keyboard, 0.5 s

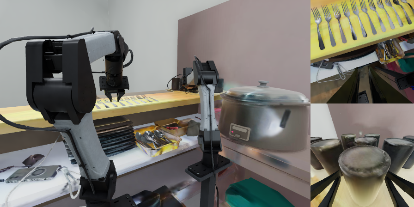R 276 110 1207, 42 16 89, 91 -1 -42, 97. L -165 108 649, -18 79 58, 95 0 30, 24. Camera 400, 0 20 98, 100 0 0

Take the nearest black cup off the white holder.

R> r1 w1 x59
